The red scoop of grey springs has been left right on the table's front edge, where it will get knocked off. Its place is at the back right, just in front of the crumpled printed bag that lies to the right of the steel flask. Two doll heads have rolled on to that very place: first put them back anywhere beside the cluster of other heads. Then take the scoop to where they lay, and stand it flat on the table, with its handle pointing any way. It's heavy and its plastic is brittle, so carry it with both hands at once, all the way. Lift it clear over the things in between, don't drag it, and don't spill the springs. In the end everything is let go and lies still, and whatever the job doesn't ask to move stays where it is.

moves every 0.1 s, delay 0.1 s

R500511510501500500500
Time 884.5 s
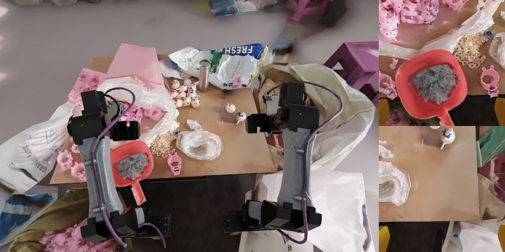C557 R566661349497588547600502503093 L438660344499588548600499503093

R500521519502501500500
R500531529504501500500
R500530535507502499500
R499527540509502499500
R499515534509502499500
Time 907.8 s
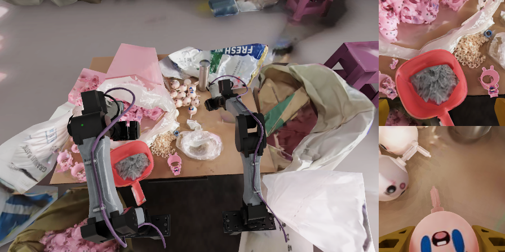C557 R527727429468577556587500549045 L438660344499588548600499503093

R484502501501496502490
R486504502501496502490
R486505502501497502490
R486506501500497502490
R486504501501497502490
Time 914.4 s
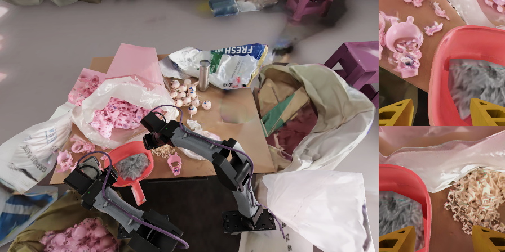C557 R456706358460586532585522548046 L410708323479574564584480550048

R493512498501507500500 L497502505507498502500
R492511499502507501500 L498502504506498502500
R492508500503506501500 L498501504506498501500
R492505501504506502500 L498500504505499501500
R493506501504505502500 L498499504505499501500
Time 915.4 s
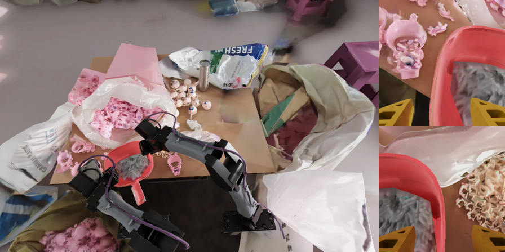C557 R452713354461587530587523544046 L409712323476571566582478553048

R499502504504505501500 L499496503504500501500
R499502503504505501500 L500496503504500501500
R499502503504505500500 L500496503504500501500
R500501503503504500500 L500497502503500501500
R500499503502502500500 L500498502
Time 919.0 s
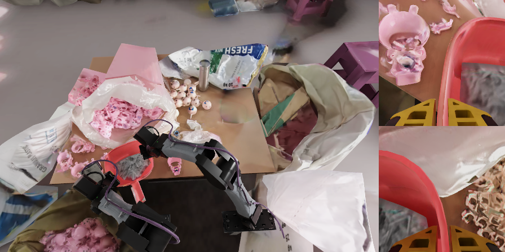C557 R448723355461585534588523542006 L407721325475568569582477553007

R502501500500500499494 L499500499499499500494
L499500499
L499500499
R501493500 L499492499
R501485500 L499484498
R501469500 L499469499
R501454500 L499454499
R504435505 L502435504
R508420510504501501494 L505421510504500502494
R522426516505503501494 L517428518505501502494
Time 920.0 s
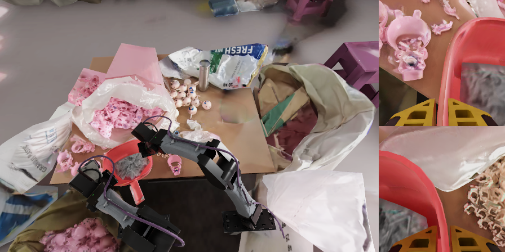C557 R448716354462588529587524542006 L407713324475572564581479555007

R536436519506505500494 L528441524506503500494
R542449519506505499494 L534454525505504499494
R543461520505505499494 L535465526505503499494
R542467521506504501494 L534469527505502501494
R541470523507504502494 L533471528506502502494
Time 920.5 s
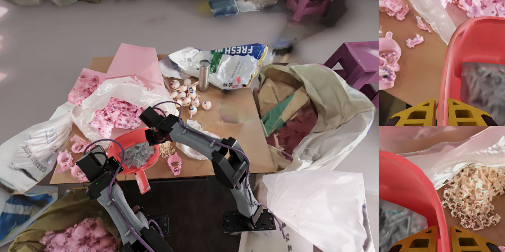C557 R460704361466589531590522537006 L418701332480573565584479550007

R539470524508504504494 L531471529508501502494
R536469526509504505494 L529469531509500502494
R535468529510504505494 L528468534510500503494
R534467532511504506494 L527467538511500503494
R534465534512504506494 L527465541512500503494
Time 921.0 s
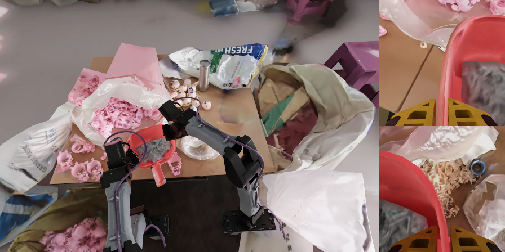C557 R478705366470591529593520531006 L435702340485576563587480544007

R534463534512504507494 L527463542513500503494
R534462535513504507494 L527462544514500503494
R534461535514504507494 L528462544514500503494
R534462534514504507494 L528463545514500502494
R534462535514504507494 L529463545514500502494
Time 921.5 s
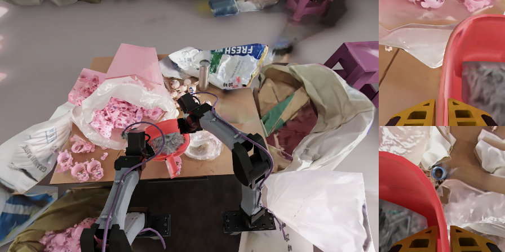C557 R494705374472591529595521525006 L449703350489577563590481539007

R534462536514504506494 L529463545515500502494
R534461536514503506494 L529463545515500502494
R535461535514504506494 L530463546514500501494
R537461535514504506494 L531463546514500501494
R537461536514504505494 L532464546514500501494
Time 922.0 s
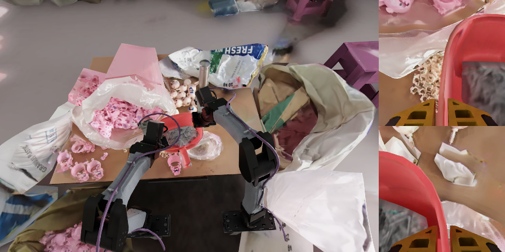C557 R509705382473591531596521520006 L463703361492577564593482533007

R537462536514503505494 L532465545514499500494
R536462536514503504494 L532465545514499500494
R535462537514502504494 L531465546514498500494
R534463538514502504494 L531466546513498499494
R534466537512501503494 L531469544512497499494
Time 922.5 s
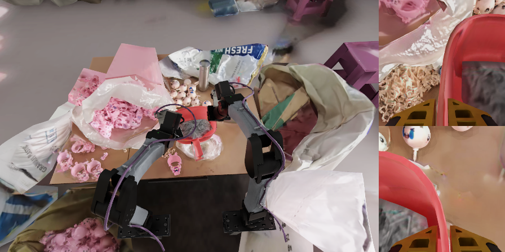C557 R526704390475590536597522513006 L478701372497575566595482525007

R534469535511501503494 L530471542511497499494
R534470534510501502494 L531472541510497499494
R535471533510502503494 L532472541510498499494
R536471533510502502494 L532472541510498499494
R535473531509502502494 L532474539509498499494
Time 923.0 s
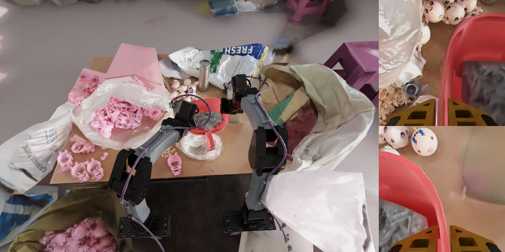C557 R542703400477589540597522508006 L493701385501573568596481520007

R535475530509501502494 L532476538509498499494
R535477529509501502494 L532477537508498499494
R536479529508502502494 L532479537508498499494
R536480529508502502494 L532480537508498498494
R535480529508502501494 L531481537508498498494
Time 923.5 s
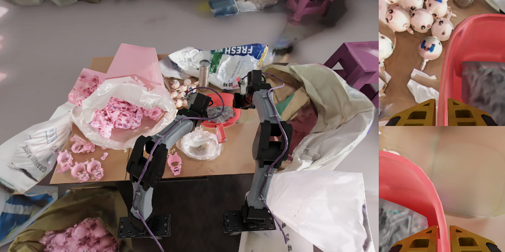C557 R557704408479588542597522502006 L508703396505573568597481514007

R536483527508502501494 L532483536508498498494
R537485526508502501494 L532485535508498499494
R537486526508502501495 L532486535508499499494
R536487526508502501495 L531487535507499498494
R535488526508502501495 L530487536507499498494
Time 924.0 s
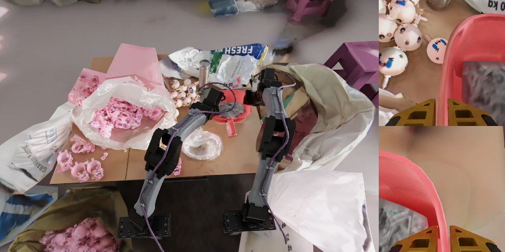C557 R573709416481588544597522497006 L523707407508572568598481509007

R531487523507502501495 L527487533507498498494
R527492520507501501495 L523492528507498498494
R523496517507501500495 L518496524507498498494
R516492512506500501495 L509492518507497498494
R510493512507500501495 L504492517508496499494
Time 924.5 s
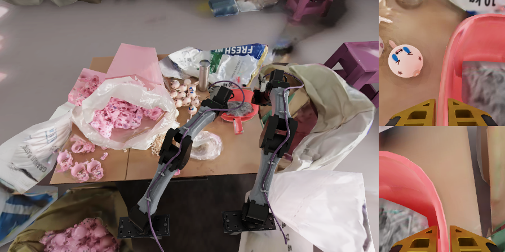C557 R585716422483588545597523492006 L535715415512573567598480504007

R506491512508499500495 L501490516509495499494
R506490512509499500495 L501490516510495499494
R507492513510499500495 L501491517510495498494
R506490513510499500495 L501490517510495498494
R506488513510499499495 L500489516510494498494
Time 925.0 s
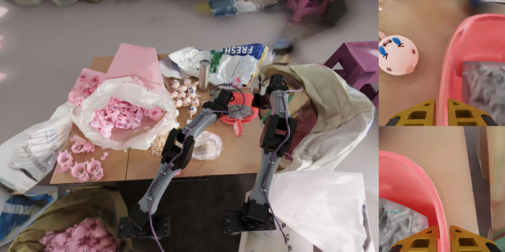C557 R586722422482588544597524492006 L536720415512574566598481504007

R504489512509499499495 L499492516510495498494
R504491511508499498495 L499495515509495498494
R504493510507499498495 L499497514508495498494
R504496508506500498495 L498500512507495498494
R504496507505500498495 L498500512507495498494
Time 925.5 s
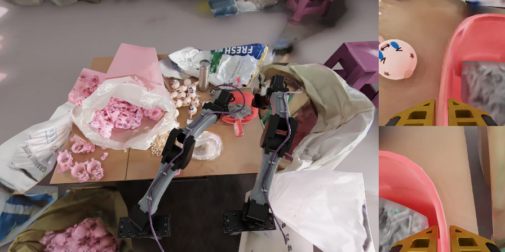C557 R586723423480586547596526493006 L536721416511572568598481504007

R504496506505500497495 L498499511506495498494
R503496504504500498495 L498499509505495498494
R504495504503500498495 L498499509505496498494
R503495504503500497495 L498499509505496498494
R503495503502500497495 L497499508504496498494
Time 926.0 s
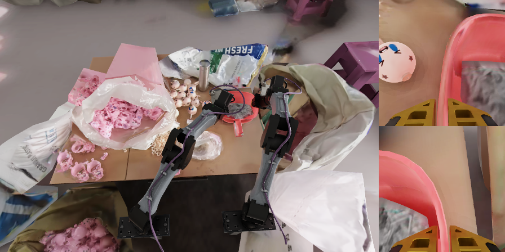C557 R586723424480585549596526494006 L536721417512571570598480504007

R503495502502500498495 L497498508504496498494
R503496502 L497498508504496498494
R503496502 L498498507504496498494
R503496502502500498523 L498498507504496498522
R503496502502500498523 L498498507504496498522
R501494502502500499517 L497498506503496499517
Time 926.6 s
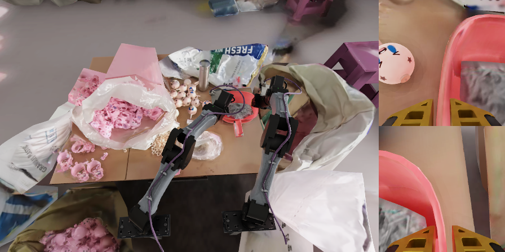C557 R587724424483585549597524493018 L537721418512569571598479504019

R498491503 L496500504502497501500
R496491502502498502500 L497502502
R496491501 L498503500
R498480497 L498493493
R499469492 L497483486
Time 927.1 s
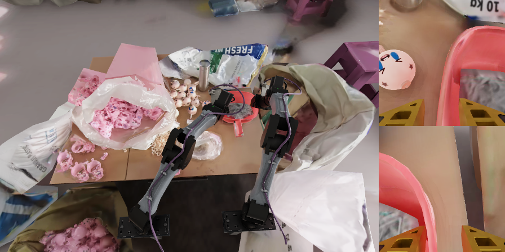C557 R588725424485586549597522492027 L536720419510567574597478506027

R502453482 L496469473
R505437473 L498447463
R507429463502499502514 L499428453502501498515
R507448467500499502514 L501437465503501498515
R508459460497500503507 L498443462502500498508
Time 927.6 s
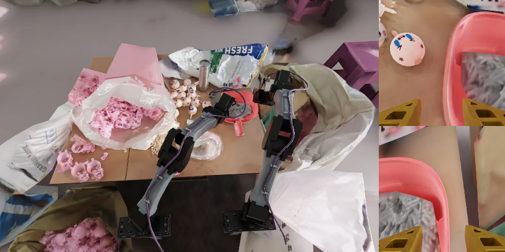C557 R589708420485583553598521495037 L535713409509568572598480507037

R507473458495499503509 L495457461500500500509
R505477453493499504509 L491465454498500501509
R503481463495499504505 L494469465499500501505
R501485475497499504500 L495473478
R497494484497498504500 L494480489
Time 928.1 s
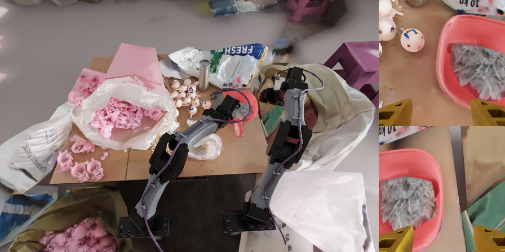C557 R592696410486583554598520494049 L535702397511567573597478506050

R496502486495498504500 L493487491
R496503487495499504500 L493488491
R497502488496499504500 L493488491
R498501491497500503500 L494487493
R499500493 L496488495
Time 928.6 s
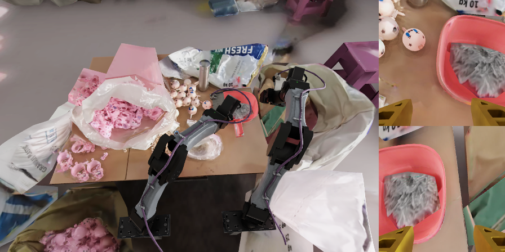C557 R591695408484584551597522495049 L535700395510568573598479507050

R500498495 L498492497
R500497498 L499498499
R500495500 L500503500
R501496501 L500504500
R501497501 L501503500
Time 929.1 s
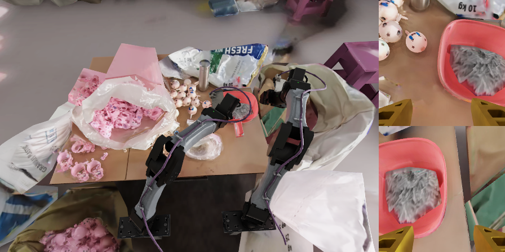C557 R591696406482585550597524494049 L534697394510567573597478506050

L501503501
L501503501
L501503501
L501503501
L501503501
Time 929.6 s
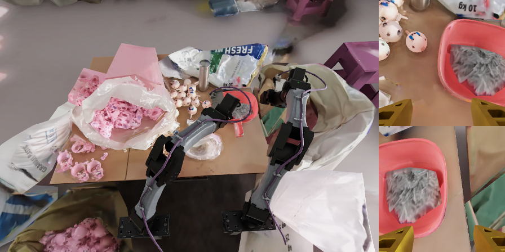C557 R591695406482585550597524495049 L534697394510567573597478506050

L501503501
L501503501
L501503501
L501503501
L501503500
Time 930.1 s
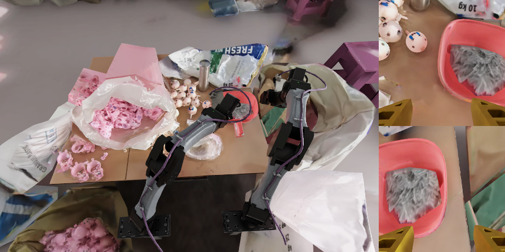C557 R591695406482585550597524495049 L534697394510567573597478506050

L501503500
L501502501
L500503501
L501502501
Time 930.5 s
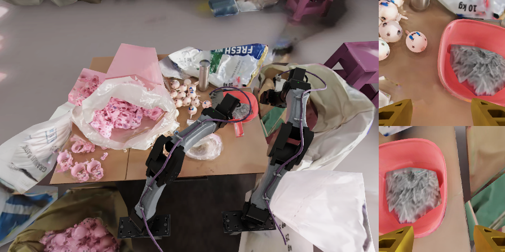C557 R591695406482585550597524495049 L534697394510567573597478506050

L501502500
L501502500
L500502501
L500502501
L501502501
L501502500
L501502500
done
